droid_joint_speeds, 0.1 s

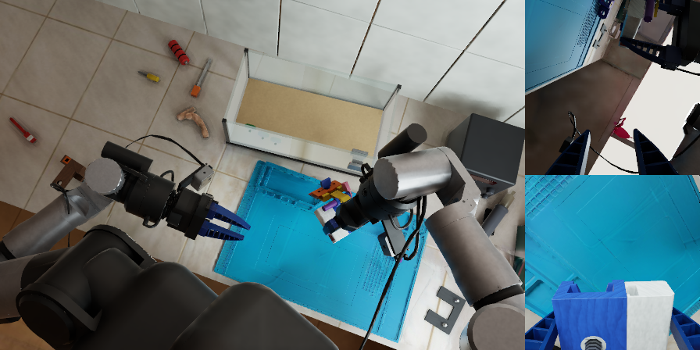R joints -102 -38 90 -74 -118 75 74, 362 -18 114, -25 9 -96, -91 33 26, 85. L joints 35 42 13 -132 121 63 62, 199 129 166, 33 -92 -21, 49 -3 87, 38. Camera 127 12 1055, 21 17 -96, 64 -77 0

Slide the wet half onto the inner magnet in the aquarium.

[0.00, 0.00, 0.00, 0.00, 0.00, 0.00, 0.00, 0.56, -0.24, 0.10, -0.28, 0.08, 0.12, -0.25, -0.87, 0.63]
